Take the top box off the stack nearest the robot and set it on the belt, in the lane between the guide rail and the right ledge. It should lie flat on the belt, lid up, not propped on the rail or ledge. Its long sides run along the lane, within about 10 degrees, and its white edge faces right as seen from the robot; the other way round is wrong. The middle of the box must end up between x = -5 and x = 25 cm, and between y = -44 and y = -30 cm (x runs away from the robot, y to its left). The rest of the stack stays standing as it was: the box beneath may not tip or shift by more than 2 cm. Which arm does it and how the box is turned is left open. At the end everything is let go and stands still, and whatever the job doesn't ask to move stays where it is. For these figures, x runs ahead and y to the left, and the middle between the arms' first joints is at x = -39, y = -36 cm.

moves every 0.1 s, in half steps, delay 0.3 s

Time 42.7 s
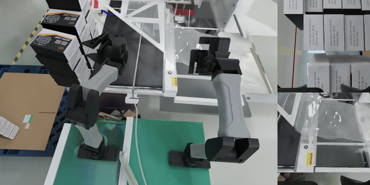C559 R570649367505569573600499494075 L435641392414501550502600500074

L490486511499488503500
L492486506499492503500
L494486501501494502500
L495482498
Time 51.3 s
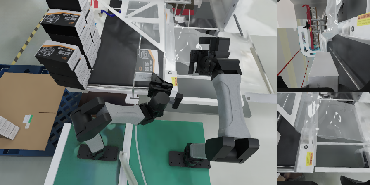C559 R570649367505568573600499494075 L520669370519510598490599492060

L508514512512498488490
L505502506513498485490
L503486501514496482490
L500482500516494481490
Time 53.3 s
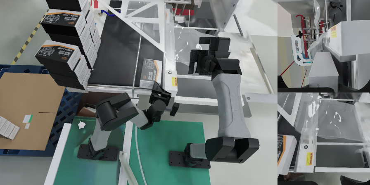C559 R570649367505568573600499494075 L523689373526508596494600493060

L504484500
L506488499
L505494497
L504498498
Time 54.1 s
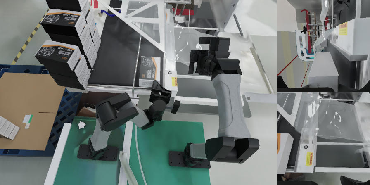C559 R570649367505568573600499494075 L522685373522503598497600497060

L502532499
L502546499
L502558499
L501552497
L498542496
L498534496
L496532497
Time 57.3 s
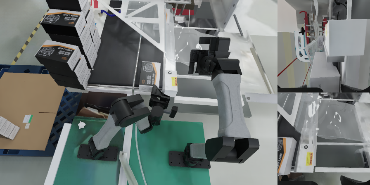C559 R570649367505568573600499494075 L523698372523501597498600499074

L495462438495496498500
L491440444496494497500
L488408461498492496500
L487388473499492498500
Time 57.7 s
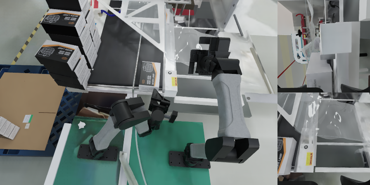C559 R570649367505568573600499494075 L523700364526506596494600495074

L486420485497494504500
L489458492498494505500
L496494497497496508500
L499502498497496508500
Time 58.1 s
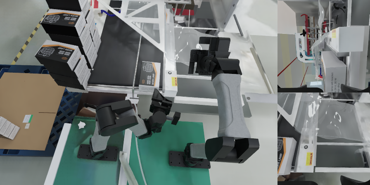C559 R570649367505568573600499494075 L522684359525504597500600496074

hold
L499494498
L501490497
L502490499
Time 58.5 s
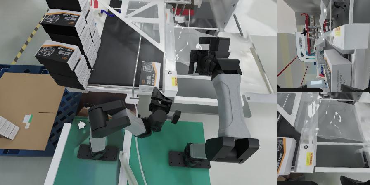C559 R570649367505568573600499494075 L522684359524507597496600494074

L502490499
L500492500
L500494500
L500494500
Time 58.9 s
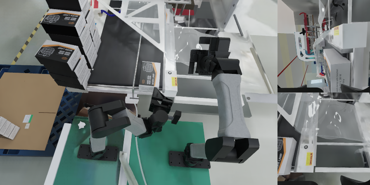C559 R570649367505568573600499494075 L522684359523507597495600494074

L500494500
L500494500
L500494500
hold
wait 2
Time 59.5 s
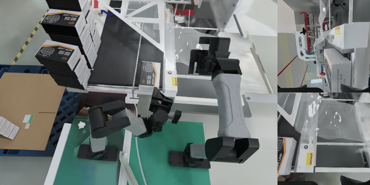C559 R570649367505568573600499494075 L522683359523507597495600494074

hold
hold
hold
hold
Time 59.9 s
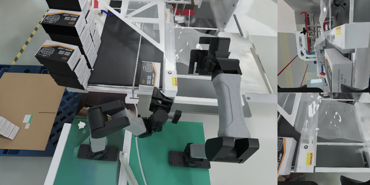C559 R570649367505568573600499494075 L522683359523507597496600494074

hold
hold
hold
hold
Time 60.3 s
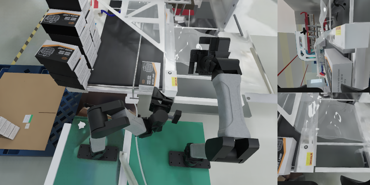C559 R570649367505568573600499494075 L522683359523507597496600494074

hold
hold
hold
hold
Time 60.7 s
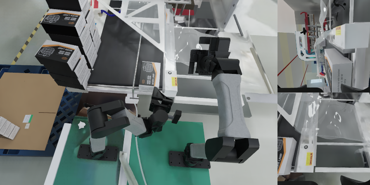C559 R570649367505568573600499494075 L522683359523507597496600494074

done
